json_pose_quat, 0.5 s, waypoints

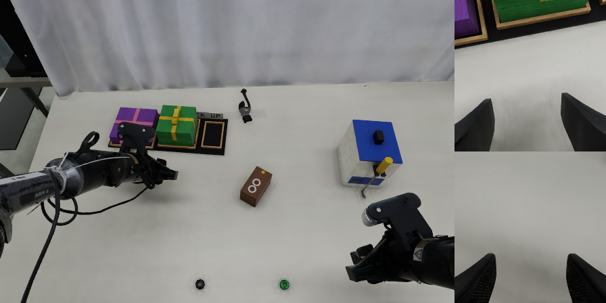R 225 -227 133, 32 11 -94, 32 -95 0, 55. L 427 213 48, 50 -9 -86, -18 -98 1, 49. Camera 75 18 655, 56 3 -83, 5 -100 0
{"right": {"position": [0.225, -0.227, 0.133], "rotation": [0.028, -0.972, -0.159, -0.168], "gripper": 0.055}, "left": {"position": [0.427, 0.213, 0.048], "rotation": [0.026, 0.960, -0.084, 0.264], "gripper": 0.049}}

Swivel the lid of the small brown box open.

{"right": {"rotation": [0.028, -0.973, -0.158, -0.168], "gripper": 0.056}, "left": {"position": [0.349, 0.013, 0.034], "rotation": [0.120, 0.847, -0.211, 0.473], "gripper": 0.056}}
